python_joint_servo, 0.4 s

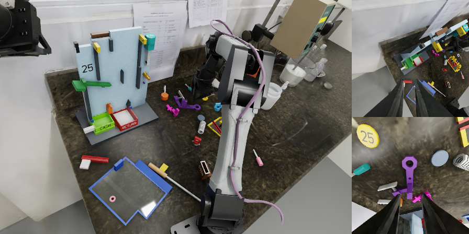R joints -26 136 119 -72 -10 85, 429 -409 74, 8 15 -99, -93 35 -2, 33. L joints -19 98 113 -68 15 -9, 384 57 341, 46 -43 -78, -32 -90 30, 17. Camera -34 6 597, 54 -41 -74, -41 -89 20
right.servo_j([-0.456, 2.379, 2.072, -1.261, -0.169, 1.476])
right.gripper.move(0.033)
left.servo_j([-0.323, 1.709, 1.968, -1.192, 0.263, -0.160])
left.gripper.move(0.017)

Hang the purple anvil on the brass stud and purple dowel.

right.servo_j([-0.445, 2.400, 2.089, -1.268, -0.260, 1.484])
right.gripper.move(0.034)
left.gripper.move(0.016)
